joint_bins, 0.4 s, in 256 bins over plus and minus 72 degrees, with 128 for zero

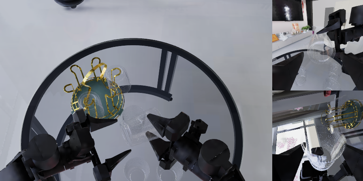R joints 36 17 32 -22 -14 98, 154 -62 275, 63 77 -14, -22 1 -98, 71. L joints -55 23 33 -18 8 0, 121 14 283, 45 -88 -13, -89 -45 1, 82. Camera -107 -36 952, 47 2 -88, 4 -100 0

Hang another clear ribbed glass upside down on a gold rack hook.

128 128 128 128 128 128 159 125 142 127 142 125 127 160
